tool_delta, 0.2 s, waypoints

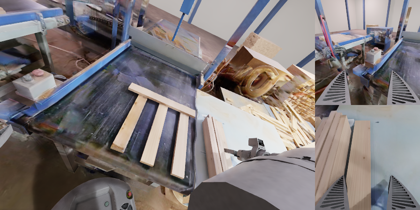R 681 591 326, 8 87 49, 99 0 -16, 119. L -344 418 165, -33 38 87, 93 0 36, 119. Base. Head -29 51. Camera 613, 24 69 68, 94 -33 0

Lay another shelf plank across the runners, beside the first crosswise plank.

R500500501500500500501 L500500500
